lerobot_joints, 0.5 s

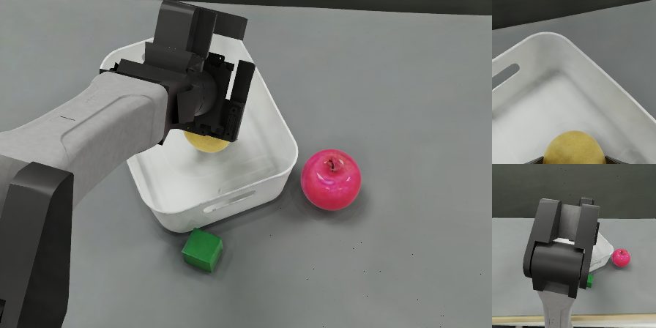R joints -34 102 68 -15 0 0, 244 363 70, 37 53 -76, 83 -56 0, 66. Camera 173 -79 717, 14 48 -86, 96 -28 0
{"j1.pos": -33.8, "j2.pos": 102.4, "j3.pos": 68.0, "j4.pos": -15.2, "j5.pos": 0.4, "j6.pos": 0.4, "grip.pos": 89}

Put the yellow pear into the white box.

{"j1.pos": -33.9, "j2.pos": 105.1, "j3.pos": 65.6, "j4.pos": -8.2, "j5.pos": 0.1, "j6.pos": 0.6, "grip.pos": 81}
